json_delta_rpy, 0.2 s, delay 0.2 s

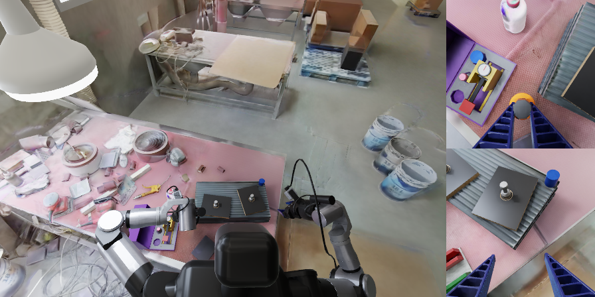R 398 -294 250, 52 39 -76, 60 -80 0, 61. L 388 220 206, 44 22 -87, 44 -90 0, 20. Camera -73 43 1234, 66 -3 -75, -2 -100 2

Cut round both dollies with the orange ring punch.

{"right": {"grip": 0.60}, "left": {"position": {"x": -12.3, "y": 23.7, "z": -4.9}, "rotation": {"roll": -0.1, "pitch": 0.1, "yaw": 8.2}, "grip": 0.06}}
